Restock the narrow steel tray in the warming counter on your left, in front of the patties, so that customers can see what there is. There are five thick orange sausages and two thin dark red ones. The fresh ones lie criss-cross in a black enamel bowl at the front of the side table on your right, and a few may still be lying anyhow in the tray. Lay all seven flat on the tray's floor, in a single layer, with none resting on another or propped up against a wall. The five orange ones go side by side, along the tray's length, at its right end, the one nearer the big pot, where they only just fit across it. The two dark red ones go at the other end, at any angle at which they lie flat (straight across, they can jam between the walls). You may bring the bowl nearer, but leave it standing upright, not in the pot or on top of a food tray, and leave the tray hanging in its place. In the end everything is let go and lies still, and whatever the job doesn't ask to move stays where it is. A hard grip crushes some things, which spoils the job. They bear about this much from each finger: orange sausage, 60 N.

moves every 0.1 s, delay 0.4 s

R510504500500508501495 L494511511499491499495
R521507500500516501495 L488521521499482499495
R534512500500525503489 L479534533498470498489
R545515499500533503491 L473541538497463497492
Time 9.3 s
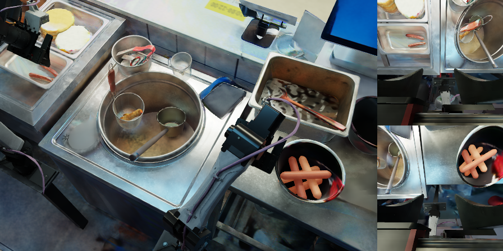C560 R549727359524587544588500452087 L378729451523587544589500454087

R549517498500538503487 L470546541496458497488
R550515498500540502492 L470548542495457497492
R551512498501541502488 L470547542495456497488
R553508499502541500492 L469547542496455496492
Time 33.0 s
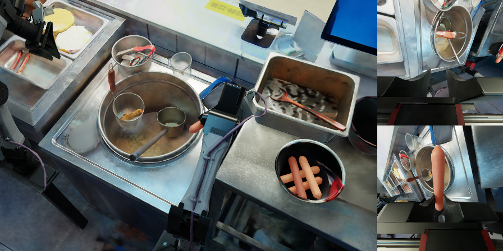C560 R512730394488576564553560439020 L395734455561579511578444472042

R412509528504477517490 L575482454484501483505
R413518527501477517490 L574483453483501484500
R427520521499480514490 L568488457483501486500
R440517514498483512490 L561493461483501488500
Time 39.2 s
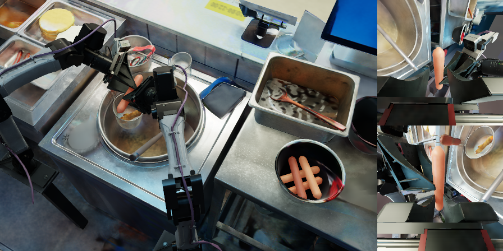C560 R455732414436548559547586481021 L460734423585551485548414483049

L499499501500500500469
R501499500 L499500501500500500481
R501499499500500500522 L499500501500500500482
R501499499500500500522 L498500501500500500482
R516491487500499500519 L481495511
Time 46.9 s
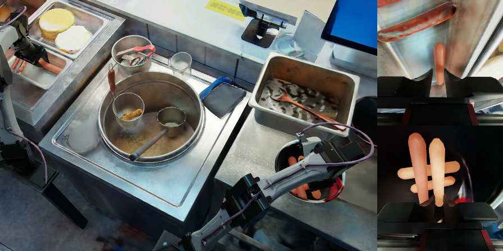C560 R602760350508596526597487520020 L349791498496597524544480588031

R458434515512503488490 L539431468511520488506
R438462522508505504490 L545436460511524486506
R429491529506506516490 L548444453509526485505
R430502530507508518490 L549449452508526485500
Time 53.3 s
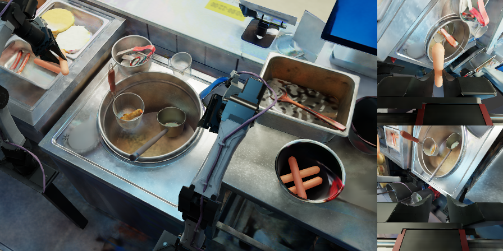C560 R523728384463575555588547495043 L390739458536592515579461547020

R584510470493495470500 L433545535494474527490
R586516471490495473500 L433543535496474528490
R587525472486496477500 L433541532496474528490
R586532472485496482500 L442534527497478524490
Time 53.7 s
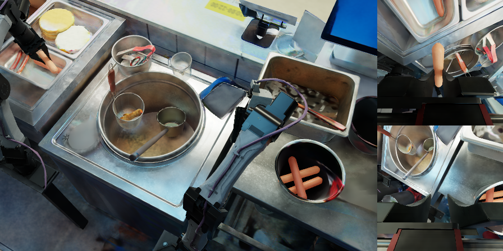C560 R548729375486581557598517499046 L369754467508599509572488568020

R584533471485495484500 L451525524499482520490
R569529475487495488500 L468507516502488514490
R555526479489495492500 L480496512504493510490
R535518487492497496500 L488491508504496506490
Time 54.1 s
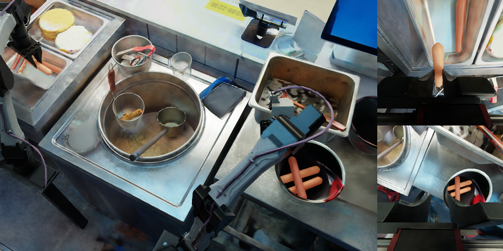C560 R572732366506585552600492502046 L351772477482598498555512583020

R522513492495498498500 L491491507504497505490
R514511495496500500500 L493493505503498504490
R511511496496501501500 L493493505502498503490
R511511496496502501500 L495495504502499502490
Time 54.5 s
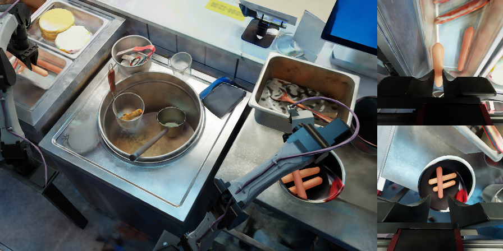C560 R589738359513589545598481509046 L345775480473596495546517587020

R510512496496502502500 L496497502
R508511496497502502500 L497499499
R505507496498502502500 L499499498
R501502498 L500500499
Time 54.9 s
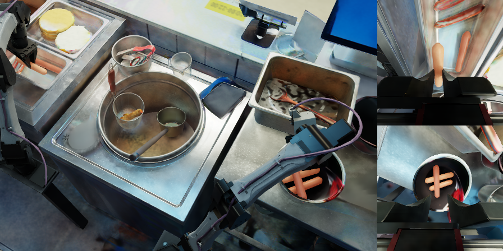C560 R590738359514589544597480511046 L344774482471596498545516588020

hold
hold
hold
hold
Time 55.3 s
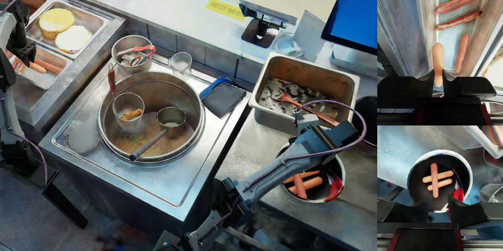C560 R592741358513590542598481509046 L343774481470595498544516588020

R499518500497500504500 L501515499494500499490
R498535500495500508500 L501530499489500499490
R497548500493500510500 L501540500488500499490
R498552500493500511500 L500542499489500499490
R498545500495500508500 L499532498494500499490
R499539501497499504500 L498528495497500499490
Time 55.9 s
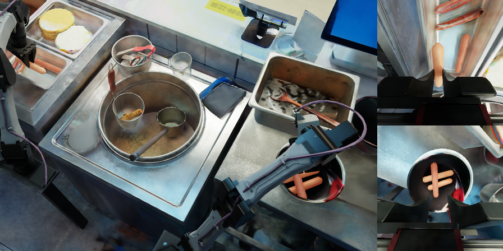C560 R592744358511591540598484510046 L343776481471595494544519588020

R498533501 L498528492
R497529500 L498526489497500499490
R496515500 L499515492
R495504499 L500505495
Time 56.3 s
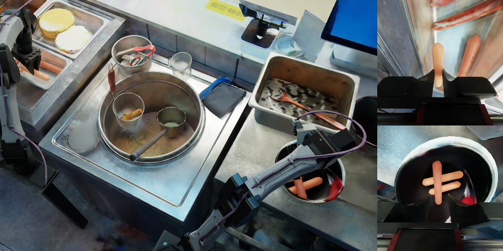C560 R593759358503594535599493510046 L343788481471595486544526586020

R496498500 L500498498
R496497501 L501498499
R496496501 L501498499
R496496501 L501498499
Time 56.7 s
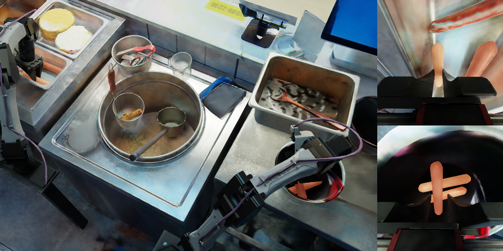C560 R593767358501594533599496510046 L342795479471594483543529585020

R497495500 L501497499
R498494500 L501497499
R499494500 L501497499
R499497500 L501497500
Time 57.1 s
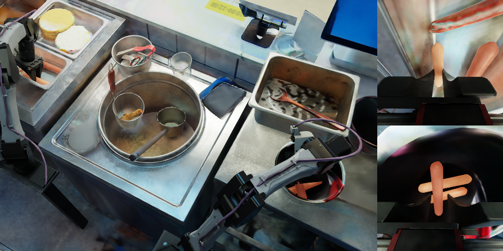C560 R593768358500594533599496510046 L342795479471594483543529585020

L501497500
L501498501
L501498501
hold
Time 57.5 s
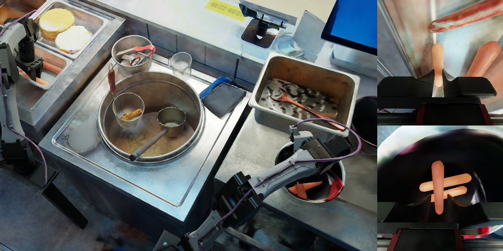C560 R592766358502594534599494510046 L342795478471594483544529585020

hold
hold
R500500500500500500460 L500499501501500500514
R500499500500500500460 L500499501500500500512
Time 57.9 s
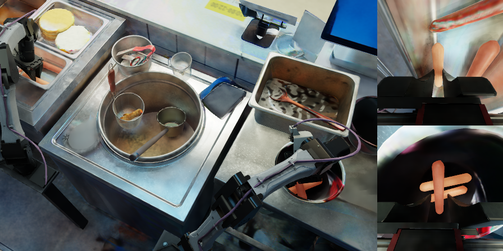C560 R592766358502594534599494510046 L342795478472594483544529585020

R500499500500501500474 L500499500500500500510
R500499500500500500480 L500500500
R500499500500501500481 L501490502
R501498500500501500481 L502480504
R504479501 L502471507502500501500
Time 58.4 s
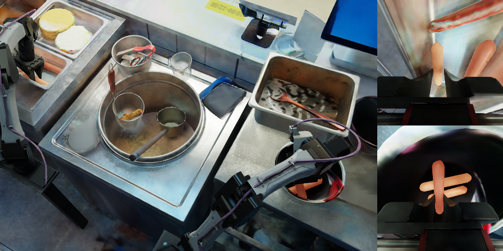C560 R592766358502594534599494510020 L343794479472595485544527586031

R507459501 L502470509505500501500
R514437505506500490490 L506457506510501501500
R519434508511500483490 L509441503516502501500
R504435510512500483490 L525432495517508493500
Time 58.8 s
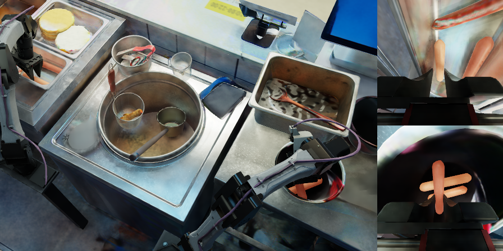C560 R591765357501594533599496510020 L343788479473595484544527585031

R491432512514501484490 L541433486514515486500
R462449520512503496490 L556445478510522480506
R438466529510504508490 L564456476508526476506
R422485538509504517490 L567460472507528475506
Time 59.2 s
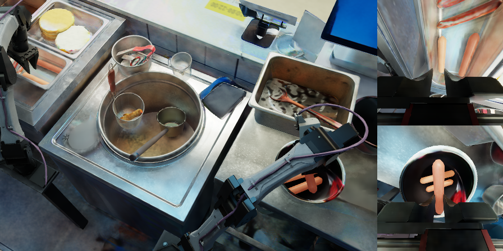C560 R596743359515590541597479509020 L344772479473596496545516588031

R421496539509505521490 L568461469506528474500
R419502536507507526490 L570463468506529474500
R419502536505508528490 L572464468505529473500
R418502537503508530490 L575468466504529473500
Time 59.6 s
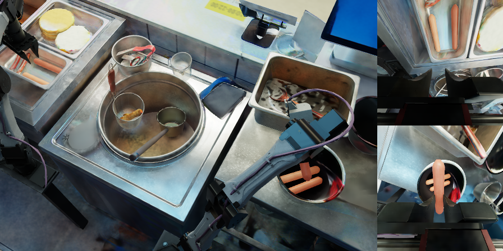C560 R581730366517586549597477506020 L360753472493599515564493576037

R415503535501508532490 L576470467504529473500
R415503534499508533490 L578473466503529474506
R414502532497509533490 L579476466501529474506
R414501532496509533490 L581482466501528475505
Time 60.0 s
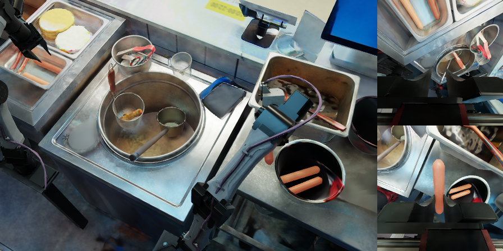C560 R556730377500585552600499502020 L379739462522595522578470554039

R414502534496509533490 L581486466501527475500
R415501535497509532490 L581489463501527475500
R414500532497509532490 L579491461500526475500
R413498529497509532490 L578492460499525476505
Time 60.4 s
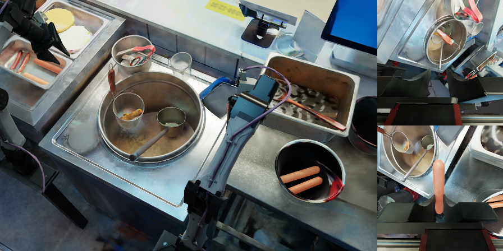C560 R530730388478583551596527497020 L403731452550585518580447527045

R413495527496508532490 L576494458497525477505
R413494525495508532490 L568498460496522481500
R414496524494507532490 L559504463494519485500
R416497522493507532490 L549514470492512493500
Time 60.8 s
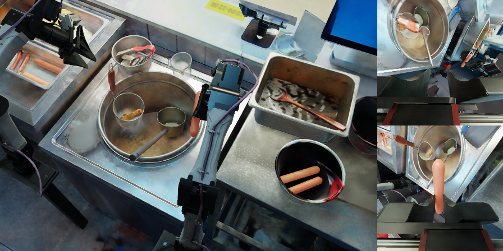C560 R504732402461574554586551493020 L430727444574567509567426497048

R418497521492507531490 L544524476491507498500
R433497515491506526490 L539531483491503502500
R446500511490505522490 L536535487491501504500
R469504507490503514490 L524530494492499505500
